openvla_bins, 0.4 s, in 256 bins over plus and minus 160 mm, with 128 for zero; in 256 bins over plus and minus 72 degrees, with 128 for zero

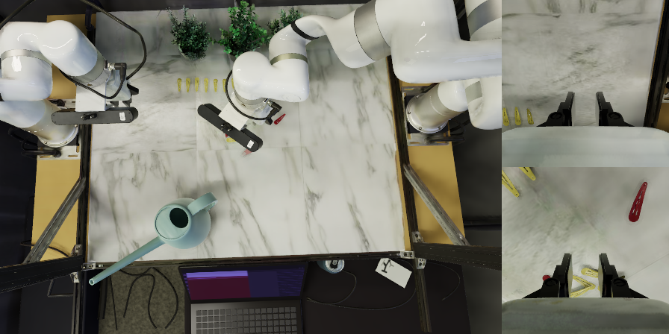R 2 -141 949, 0 17 98, 82 57 -10, 28. L -338 -174 885, 0 17 99, -100 3 -1, 23. Camera 967, 0 -17 -98

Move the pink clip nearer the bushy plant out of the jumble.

113 188 117 128 134 162 79 128 128 128 128 128 128 68
